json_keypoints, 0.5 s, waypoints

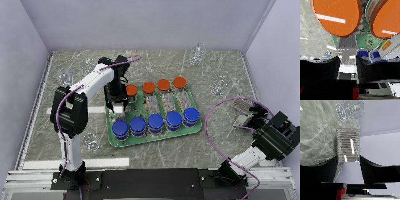R 309 -487 57, 93 23 -30, 36 -27 89, 68. L 298 144 91, -3 0 -100, 20 -98 -1, 46. Camera -180 23 962, 51 -2 -86, -2 -100 2
{"right": {"points": [197.7, -514.1, 93.1, 292.9, -474.7, 17.3, 324.6, -498.4, 96.4]}, "left": {"points": [302.4, 143.8, 211.2, 304.8, 111.7, 91.0, 291.7, 176.0, 91.5]}}

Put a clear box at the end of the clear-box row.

{"right": {"points": [196.4, -512.0, 86.9, 299.3, -478.5, 29.9, 316.0, -491.0, 72.5]}, "left": {"points": [296.0, 145.3, 194.7, 296.8, 134.6, 74.8, 292.8, 154.2, 74.7]}}
